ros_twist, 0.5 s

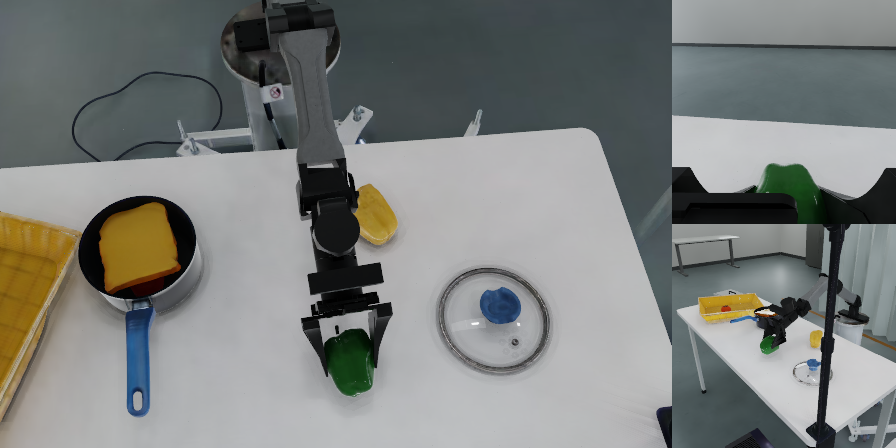R 704 -8 65, 94 0 -33, 0 -100 0, 63. Camera 973 -88 971, -48 10 -87, 18 98 1

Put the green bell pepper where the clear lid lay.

twist: {linear: {x: 0.000, y: 0.000, z: -0.001}, angular: {x: 0.00, y: 0.01, z: 0.01}}
gripper: {position: 0.074}
